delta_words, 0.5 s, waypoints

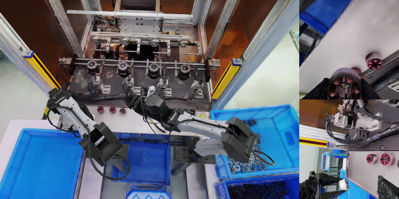R -89 760 393, -78 34 53, 43 90 6, 67. L -285 833 336, 18 97 17, -59 -3 81, 35. Camera 1076, 1 88 47, 100 -1 0

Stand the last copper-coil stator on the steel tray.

R right 21 up 38 near 2 ccw 1 tipleft 17 open 1 L right 67 up 49 away 40 tipaway 11 cw 8 tipright 9 close 11
